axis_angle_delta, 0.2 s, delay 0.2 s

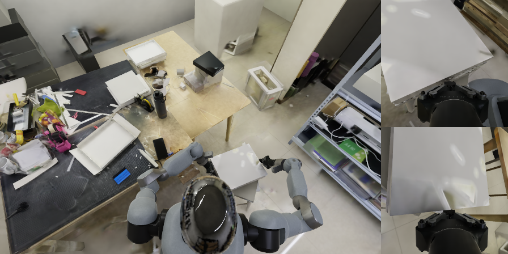R 537 -419 -84, 46 46 -76, 72 30 62, 0. L 403 -112 -84, -21 -53 -82, -97 5 22, 0. Camera -92 35 1283, 55 4 -84, 6 -100 0

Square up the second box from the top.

right position: -0.3 0.5 -0.6; rotation: 0.48 0.17 0.86 1.0
left position: 0.3 0.1 -0.3; rotation: 0.12 -0.80 -0.59 0.2
